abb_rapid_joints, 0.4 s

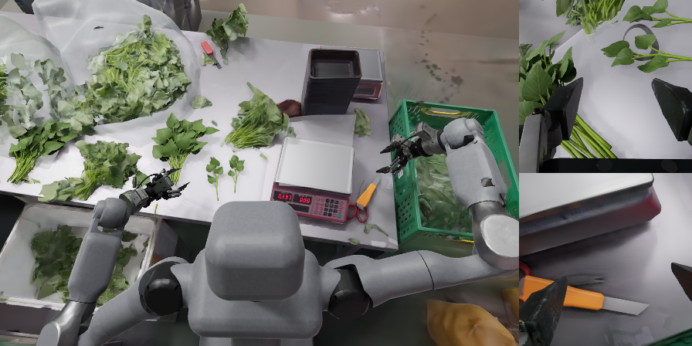R joints -90 -21 48 72 53 -6 -77, 476 -455 139, 17 47 -87, 94 -35 0, 88. L joints 103 -33 -74 -126 -28 14 45, 412 288 113, 70 -54 -48, -72 -56 -42, 61. Camera -86 -6 1095, 47 1 -88, 2 -100 0
T_ROB_R: MoveAbsJ [-90.4,-20.7,48.0,72.5,53.4,-5.6,-77.2], vmax, fine, tool0;
T_ROB_R: g_MoveTo 88.2;
T_ROB_L: MoveAbsJ [103.3,-33.5,-74.1,-126.1,-28.3,13.7,44.6], vmax, fine, tool0;
T_ROB_L: g_MoveTo 60.7;

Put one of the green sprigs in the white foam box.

T_ROB_L: MoveAbsJ [102.5,-22.6,-74.1,-123.5,-24.2,7.7,51.0], vmax, fine, tool0;
T_ROB_L: g_MoveTo 59.9;
